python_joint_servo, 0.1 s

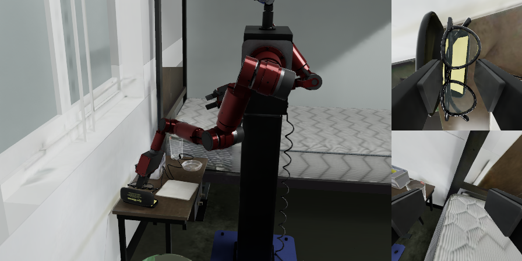R joints 51 -93 78 116 -51 -15 -155, 282 -433 269, 92 -1 -40, 12 -95 30, 78. L joints -107 -109 135 -59 20 77 -40, 494 207 88, 35 12 -93, -18 -97 -19, 38. Camera 47 1768 913, 13 -93 -34, -99 -14 0
right.servo_j([0.893, -1.620, 1.355, 2.017, -0.890, -0.265, -2.698])
right.gripper.move(0.078)
left.servo_j([-1.872, -1.902, 2.360, -1.033, 0.357, 1.337, -0.689])
left.gripper.move(0.038)

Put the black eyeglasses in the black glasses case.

left.servo_j([-1.872, -1.899, 2.359, -1.020, 0.357, 1.321, -0.693])
left.gripper.move(0.026)
